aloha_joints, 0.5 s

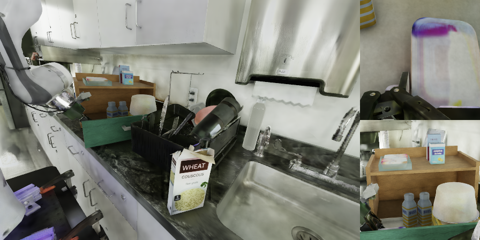R joints 5 1 39 -156 -79 141 -56, 363 210 38, 58 -29 -76, -25 -95 17, 88. Camera 91 -488 352, 75 58 -32, 63 -77 9
[0.083, 0.015, 0.674, -2.722, -1.383, 2.468, -0.970, 1.00]

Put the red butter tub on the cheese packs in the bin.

[0.097, 0.020, 0.666, -2.716, -1.381, 2.455, -0.971, 1.00]
